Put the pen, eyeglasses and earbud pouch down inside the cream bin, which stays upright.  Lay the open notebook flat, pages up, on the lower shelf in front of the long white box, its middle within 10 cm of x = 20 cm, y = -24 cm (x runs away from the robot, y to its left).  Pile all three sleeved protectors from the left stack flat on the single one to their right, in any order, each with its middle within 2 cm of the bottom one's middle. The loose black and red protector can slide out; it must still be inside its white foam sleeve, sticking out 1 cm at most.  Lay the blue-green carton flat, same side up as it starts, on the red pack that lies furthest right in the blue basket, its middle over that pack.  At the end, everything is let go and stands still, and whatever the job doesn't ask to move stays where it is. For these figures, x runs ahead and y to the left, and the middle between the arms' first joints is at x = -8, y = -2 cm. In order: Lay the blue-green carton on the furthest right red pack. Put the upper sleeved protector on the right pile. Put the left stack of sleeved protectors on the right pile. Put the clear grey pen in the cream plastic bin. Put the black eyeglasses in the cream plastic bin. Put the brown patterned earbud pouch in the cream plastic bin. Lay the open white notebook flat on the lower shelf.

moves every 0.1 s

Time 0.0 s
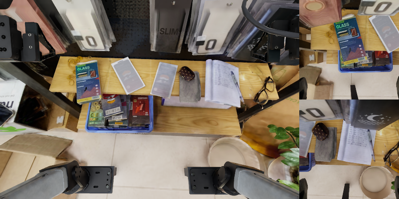C567 R570562307500589546600500500098 L435563309503589546600498498098

L499507507504498503500
L498513514508495507500
L499524519511493508500
L500525523514493508500
L499520524516492507500
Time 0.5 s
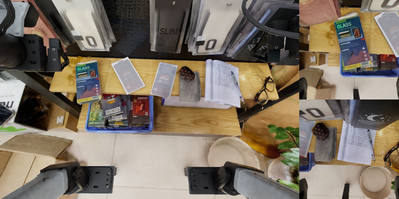C567 R570562307500589546600500500098 L436575312497588548600503500098

L498520526517492507500
L500521527518492507500
L500523526519492507500
L501524524520491507500
L500523522521491507500
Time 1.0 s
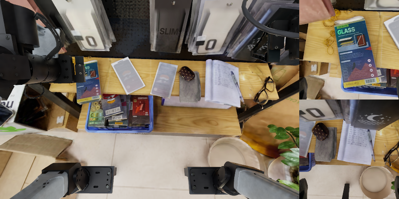C567 R570562307500589546600500500098 L438593317487582556599511506098

L500521521521491506500
L500520516522490506500
L501519511523490506500
L501513508522491505500
L499510506522491504500
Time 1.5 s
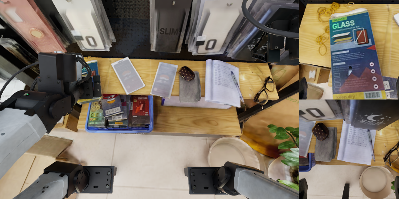C567 R570562307500589546600500500098 L441610317478573565598518513098

L498506506521491503500
L498502504519493502500
L498500507515494501500
L497497510512495501500
L498499510510495501500
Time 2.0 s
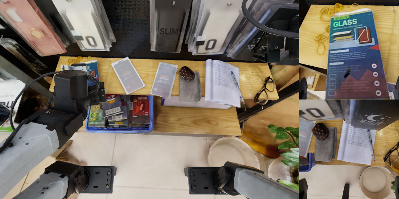C567 R570562307500589546600500500098 L441616316473564572596518520098

L499504507506496501500
L499505504504497501500
L498501504504497500500
L498500505505497500500
L497502506504497501500
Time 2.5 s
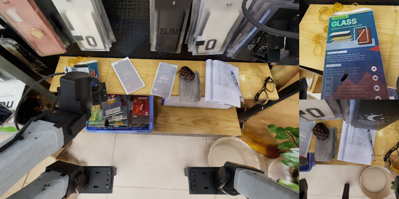C567 R570562307500589546600500500098 L441619317472563573596519521098

L497503505503498501500
L499499504503499500500
L501495503502501499500
L501495502
L502495502
L502495502
L502495502
L502495502
L502495502
L502495502
L502495502
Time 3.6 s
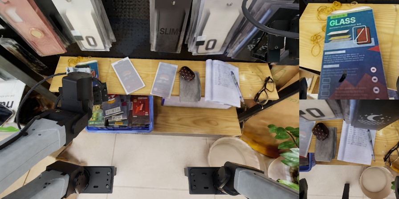C567 R570562307500589546600500500098 L441620318472563573596518521098

L502495502
L501495502
L501495502
L501495502
L501495502
L500501506
L499507510503501500500
L498513512
L498518510
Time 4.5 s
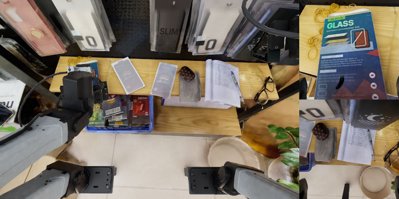C567 R570562307500589546600500500098 L441622320473562574596518521098

L499514506
L500511505
L499509505502501499500
L498513503
L498512501
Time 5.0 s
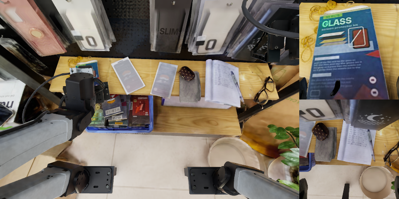C567 R570562307500589546600500500098 L441626322474561574597517520098

L499512501
L500511501
L498509499499499501500
L496506497499498501500
L496504497
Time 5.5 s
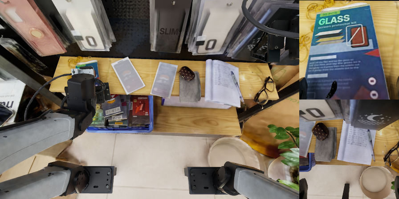C567 R570562307500589546600500500098 L441628323474561575597516520098

L496504497
L496504497
L496504497
L496504497
L496503498
L497502499
L498501500
L498501500
L498501500
L498501500
L499501500
L499501500
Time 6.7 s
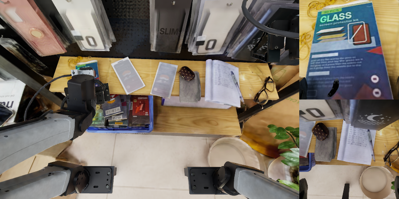C567 R570562307500589546600500500098 L441628322473562574596517520098

L499501500
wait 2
L496500499
L493500497500501500500
L492498499503501497500
L496495503506503494500
L500496504507503489500
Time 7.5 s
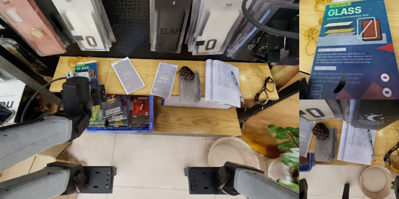C567 R570562307500589546600500500098 L437630321473562574596515523098

L501498504507503487500
L503500504505503488500
L505502503503503489500
L507504503502503491500
L507507502501503492500
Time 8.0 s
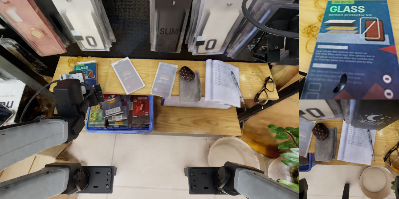C567 R570562307500589546600500500098 L435631321479562576597505524098

L507506501501502493500
L507506500500502493500
L507505500500502494500
L505502500500502496500
L504500500500502499500
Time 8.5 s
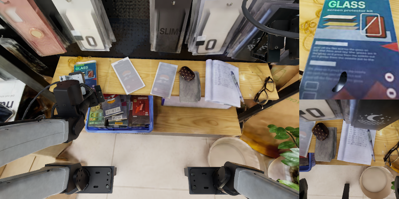C567 R570562307500589546600500500098 L435632321480562576597502524098

L503499501
L504499501
L504499501500502498500
L505499501500503498500
L504499501500502498500
L504499501
L504499501
L504499501
L505499501500503498500
L504499501500503498500
L504499501500503498500
L504499501
L504499501
L504499501
L504499501500502499494
